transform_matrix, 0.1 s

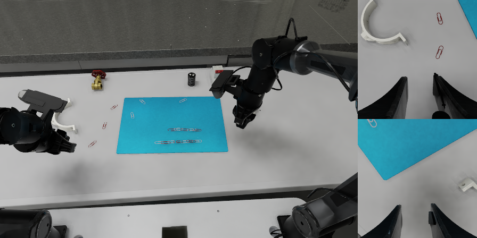R 265 -193 92, 0 1 -100, 85 -53 -1, 26. L 211 277 113, 57 -3 -82, -29 -94 -17, 28. Camera -148 -5 596, 64 -2 -76, -4 -100 0
right matrix: 0.534 0.845 -0.003 0.265 0.845 -0.534 0.007 -0.193 0.005 -0.007 -1.000 0.092; gripper: 0.026
left matrix: 0.771 -0.288 0.568 0.211 -0.332 -0.943 -0.027 0.277 0.543 -0.168 -0.823 0.113; gripper: 0.028

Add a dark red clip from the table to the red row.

right matrix: 0.648 0.761 -0.029 0.260 0.762 -0.648 0.001 -0.220 -0.018 -0.023 -1.000 0.098; gripper: 0.027
left matrix: 0.818 -0.384 0.428 0.220 -0.410 -0.911 -0.034 0.267 0.404 -0.148 -0.903 0.110; gripper: 0.027
